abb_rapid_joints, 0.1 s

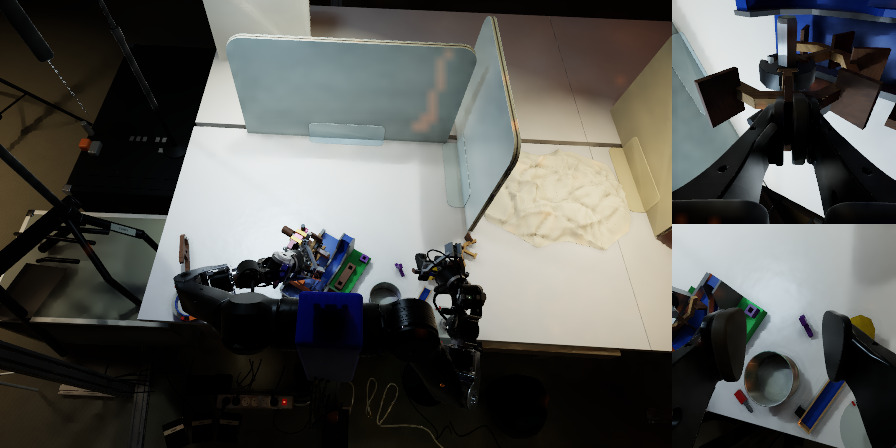R joints -18 30 30 116 61 11 -57, 268 -262 243, 76 30 -58, 11 -93 -34, 52. L joints -39 -42 76 116 9 -34 51, 294 79 185, 56 -29 -78, -66 42 -63, 5. Camera -200 -13 1278, 48 1 -88, 4 -100 1
T_ROB_R: MoveAbsJ [-17.9,30.0,30.3,115.8,60.7,10.5,-56.9], vmax, fine, tool0;
T_ROB_R: g_MoveTo 52.1;
T_ROB_L: MoveAbsJ [-38.6,-41.7,75.6,116.1,8.8,-34.3,51.0], vmax, fine, tool0;
T_ROB_L: g_MoveTo 5.0;

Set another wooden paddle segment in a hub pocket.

T_ROB_R: g_MoveTo 52.6;
T_ROB_L: MoveAbsJ [-38.7,-41.8,75.7,115.9,8.7,-34.2,49.2], vmax, fine, tool0;
T_ROB_L: g_MoveTo 0.0;
